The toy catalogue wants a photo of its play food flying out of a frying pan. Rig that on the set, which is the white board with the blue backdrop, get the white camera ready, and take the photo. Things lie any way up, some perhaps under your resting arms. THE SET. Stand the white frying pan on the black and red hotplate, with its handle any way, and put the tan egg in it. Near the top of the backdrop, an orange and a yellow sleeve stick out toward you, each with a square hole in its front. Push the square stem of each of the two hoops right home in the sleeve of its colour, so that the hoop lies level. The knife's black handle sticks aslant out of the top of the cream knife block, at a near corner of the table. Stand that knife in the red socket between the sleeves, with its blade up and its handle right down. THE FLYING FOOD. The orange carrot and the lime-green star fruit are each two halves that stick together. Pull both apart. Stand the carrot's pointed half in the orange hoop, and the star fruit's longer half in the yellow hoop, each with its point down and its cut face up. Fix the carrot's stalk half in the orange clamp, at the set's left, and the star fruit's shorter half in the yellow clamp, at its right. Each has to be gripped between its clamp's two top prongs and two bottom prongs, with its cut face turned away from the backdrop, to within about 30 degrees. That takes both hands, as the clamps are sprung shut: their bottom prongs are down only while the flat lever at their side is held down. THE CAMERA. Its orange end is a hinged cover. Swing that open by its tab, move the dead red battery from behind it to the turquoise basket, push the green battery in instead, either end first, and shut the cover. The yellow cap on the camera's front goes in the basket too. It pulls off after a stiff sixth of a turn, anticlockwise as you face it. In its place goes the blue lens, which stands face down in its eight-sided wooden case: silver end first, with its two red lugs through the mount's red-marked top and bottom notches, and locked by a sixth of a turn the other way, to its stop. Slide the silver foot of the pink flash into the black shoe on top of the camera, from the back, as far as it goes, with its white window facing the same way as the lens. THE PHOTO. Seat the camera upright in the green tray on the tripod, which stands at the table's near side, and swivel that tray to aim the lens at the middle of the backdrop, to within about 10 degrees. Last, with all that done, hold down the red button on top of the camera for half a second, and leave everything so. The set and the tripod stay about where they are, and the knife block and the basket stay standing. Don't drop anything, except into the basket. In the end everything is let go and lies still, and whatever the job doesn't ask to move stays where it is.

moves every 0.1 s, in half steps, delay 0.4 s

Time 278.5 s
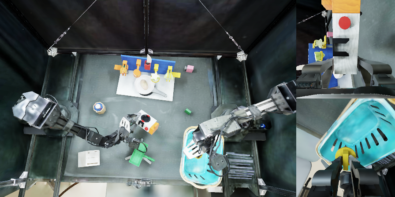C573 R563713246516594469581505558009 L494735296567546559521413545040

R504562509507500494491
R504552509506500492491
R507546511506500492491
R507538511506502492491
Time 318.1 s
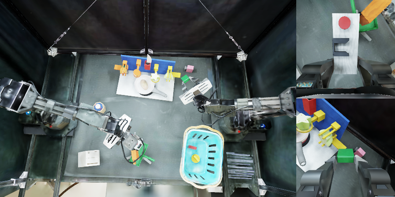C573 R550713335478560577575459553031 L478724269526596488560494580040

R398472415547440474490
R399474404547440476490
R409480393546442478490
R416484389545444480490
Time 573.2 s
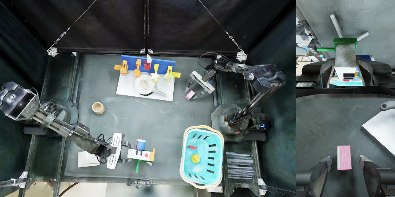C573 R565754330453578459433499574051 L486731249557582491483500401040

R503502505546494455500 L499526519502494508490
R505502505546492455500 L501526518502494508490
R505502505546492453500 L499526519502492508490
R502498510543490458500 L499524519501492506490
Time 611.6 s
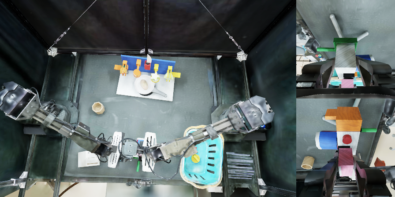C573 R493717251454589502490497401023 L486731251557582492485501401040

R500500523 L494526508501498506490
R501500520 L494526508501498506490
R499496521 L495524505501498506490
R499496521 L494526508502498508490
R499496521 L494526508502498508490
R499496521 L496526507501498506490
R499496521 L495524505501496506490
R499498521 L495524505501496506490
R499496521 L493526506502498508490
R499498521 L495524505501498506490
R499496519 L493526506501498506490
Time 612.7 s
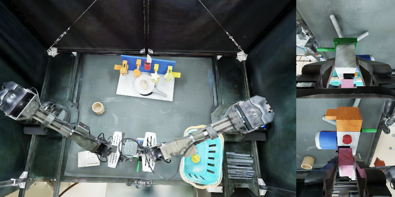C573 R493717251454589502490497401023 L486731251557582492485500401040

R499496511502502500523 L499520504501496506523
R497496503500502502523 L502518501501496506523
R495494495500500502519 L502516501501496506520
R498494478499496502500 L507494496
R504486476 L505470495
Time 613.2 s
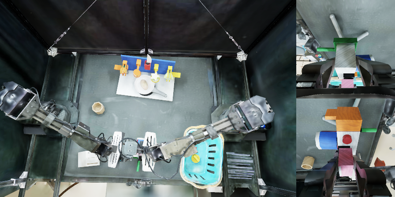C573 R493717251454589503490498401026 L486731251557582492486501401042

R511478477 L505448495
R519464477 L500430494
R523456476 L496424491495500495500
R525456477 L491422496497498495500
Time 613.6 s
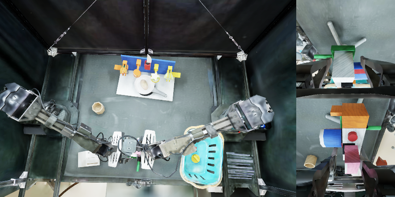C573 R492717253453588504489498401045 L484735253552585496487503401061

R523460478 L486422502496498493500
R527470475 L482420550497484486500
R532478473500496498500 L478422601495468481500
R537488468501496496500 L475428636497458478500
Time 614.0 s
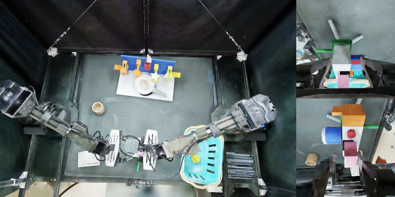C573 R494711253452588504489498401045 L482725254552585497489503401061

R542500469502496493500 L476434650499456480500
R537508474502496493500 L474436651501456479500
R529508478502496493500 L474436651501456479500
R520508482 L473436651501454479500
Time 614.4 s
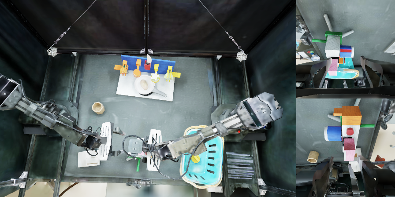C573 R498706252452588504489498401045 L477712268559581503504502400061

R514508484 L472436650501454479500
R510506483 L472438650501456479500
R510506483 L472438648499456480500
R510508483 L474442641499458482500
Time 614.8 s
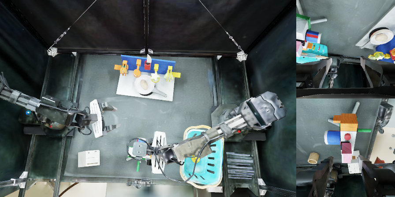C573 R502706250454589504490500400045 L471701294565573521530500405061

R508506483 L479442627499462482500
R510508483 L485442613501466481500
R510506483 L489442602501470481500
R510508483 L491446587500476484500
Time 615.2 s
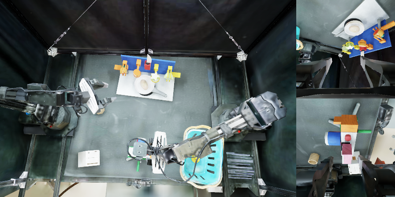C573 R502706250454589505490500400045 L464691320564566539555496416061

R510508483 L495450578500478485500
R510506483 L499460562501482487500
R510506483 L503466553501486489500
R508508483 L507474537502492491500
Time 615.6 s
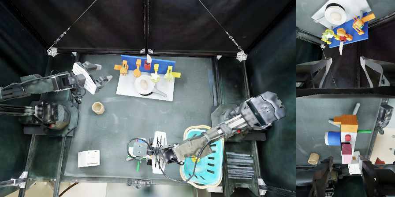C573 R502706250454589505490500400045 L459684339560561551569492428061

R510508483 L507478529500494494500
R510508483 L511484518500496494500
R510506483 L514486513
R508508483 L513488509
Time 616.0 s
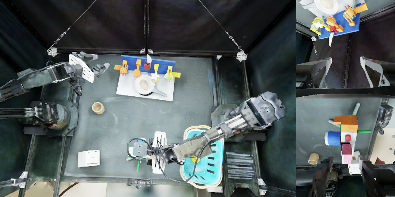C573 R502706250454589505490500400045 L456680347558559557575489435061

R510508483 L513490509
R510506483 L515488509
R510508483 L512488507
R510508483 L511488510
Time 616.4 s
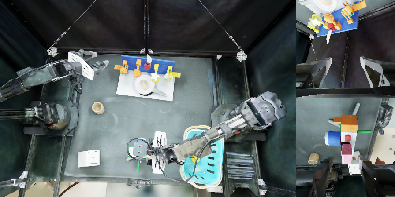C573 R502706250454589505490500400045 L456679349558558557576488436061

R510506483 L512488507
R510506481 L512488507
R508508483 L512486507
R507506486 L512488507
R505506488 L512490507
R506508490 L512486507
R507508488 L513488509
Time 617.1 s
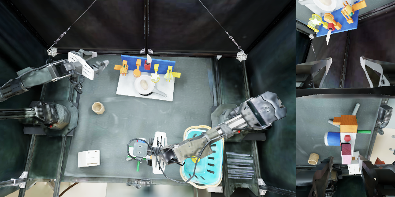C573 R502706250454589504491500400045 L456679349558558557576488436061

R505506488 L513488509
R506506490 L512488507
R505506488 L512488507
R505506488 L512486507
R506504490 L512488507
R506506490 L512490507
R505504488 L512488507
R505504488 L512488507
R506506490 L512490507
R505506488 L510490506
R505506488 L505492505
R505506488 L503494503
R505506488 L501496504
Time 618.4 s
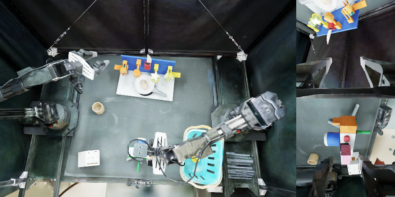C573 R503706250454589504491500400045 L457678349558558557575488436061

R505506488
R506504490
R503506495
R503504497
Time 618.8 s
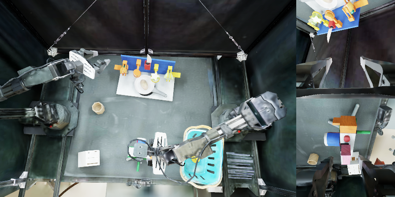C573 R503706249454589504491500400045 L458678349559557558576487436061

R502504500
R501504498
R499508496500502500460
R500512498500502500460
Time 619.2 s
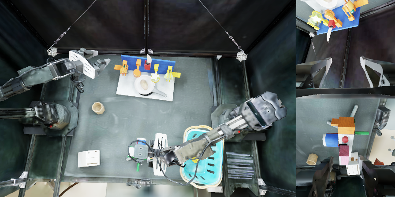C573 R503706249455589504491500400045 L458677350559557558576487436061

R498522499500502498468
R493532498500502498488
R493536498
R493540498501504496500
R493538498503504495500
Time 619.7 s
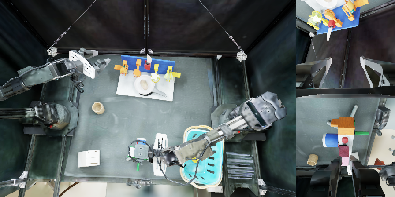C573 R503707248454589504490499400000 L458677350559557558576487436061

R494538500503504495500
R494532500
R495530497
R496526499
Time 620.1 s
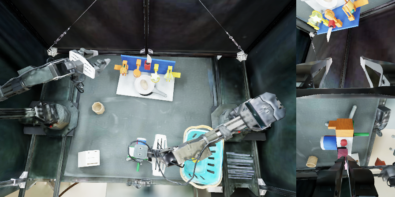C573 R502710248455589505488499401000 L458677350559557558576487436061

R496526499501502498500
R498522500
R498518499
R498518499
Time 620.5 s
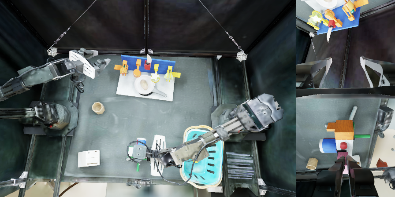C573 R501713248455589505487499401000 L458677350559557558576487436061

R498516499
R498514499
R500514498
R500514498
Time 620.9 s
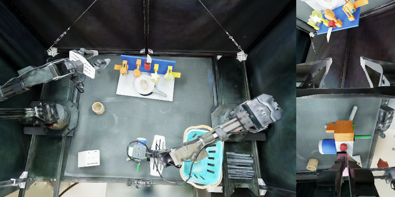C573 R501714248455589505486499401000 L458677350559557558576487436061

R498514499
R500514498
R500514498
R500514498
R500514498
R500514498
R500514498
R500514498
R500514498
R500512498
R500512498
R500512498
R500514498
R500510500
R498508500
R500506500
R500506500
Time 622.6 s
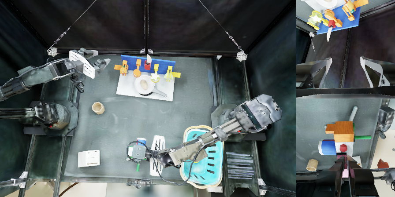C573 R501715248456589506486500401000 L458677350559557558576487436061

R500506500
R498504500
R500506500
R500506502
R500506506
R500504508
R501504510
R498502509
R499500504
R498500507
R498500509
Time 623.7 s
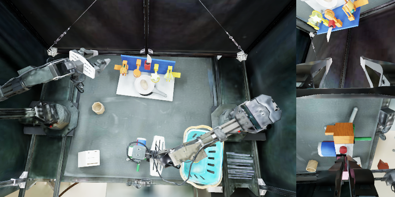C573 R501716248456590506486500401000 L458677350559557558576487436061

R499500504
R500500506
R500500506
R498498507
R500500506
R498500507
R498500507
R498500507
R498500507
R498498507
R499500504
R500500506
R498500509
R498498507
R498500507
R498500509
R500500506
R498500507
R498498507
R498500507
R500500506
R498500507
R498502507
R498506507
R498508507
R500510506
R498510507
R498514509
R498512507
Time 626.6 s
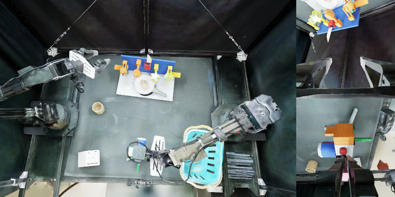C573 R501717248456590506487500401000 L458677350559557558576487436061

R498514507
R498516509
R498516509
R498514507
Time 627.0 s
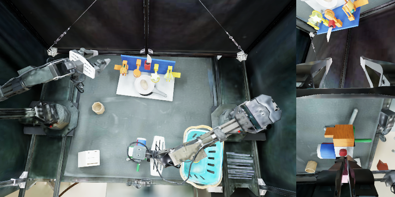C573 R501718248456589505487500401000 L458677350559557558576487436061

R498516507
R498514509
R498514509
R498514507
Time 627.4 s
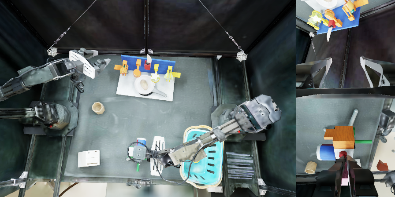C573 R501720248456589505487500401000 L458677350559557558576487436061

R498516509
R498516507
R500518508
R500514506
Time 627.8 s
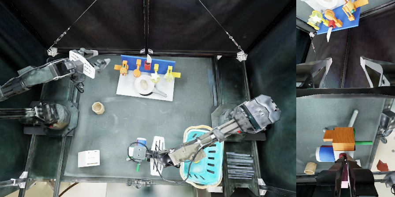C573 R501721248455589505487499401000 L458677350559557558576487436061

R502518508
R502518508
R502518510501504496500
R502516508501504496500
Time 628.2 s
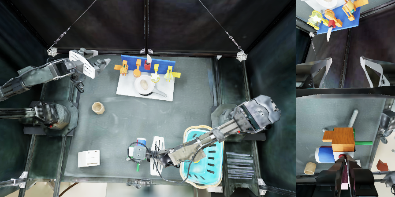C573 R501722248455589505487499401000 L458677350559557558576487436061

R502518508501502496500
R502520508501502496500
R502520508501502496500
R502520508502502493500
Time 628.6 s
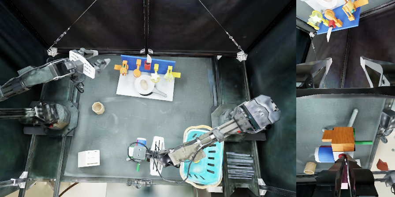C573 R501722247454589505487499401000 L458677350559557558576487436061

R502520510502502493500
R504522509502502493500
R500500500500500500500
R500500500
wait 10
R502494501
R504486501
R508460500
R510438499
R512420497
R509412496
R535426547498514509500
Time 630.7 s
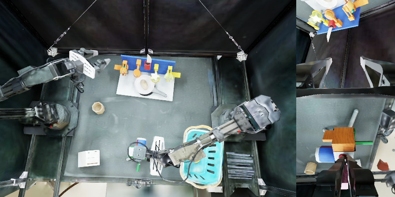C573 R502721248456589506486500401000 L458677350559557558576487436061

R560442598499530511500
R575454634501542512500
R578466653502546510500
R581472655502546510500
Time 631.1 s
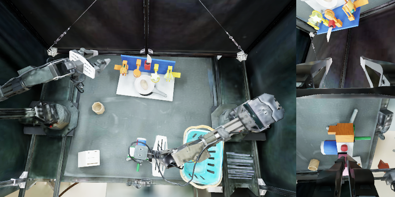C573 R505710249456589507484500401000 L458677350559557558576487436061

R582474652502546508500
R584474650502546508500
R585476648502546508500
R585478648502546508500
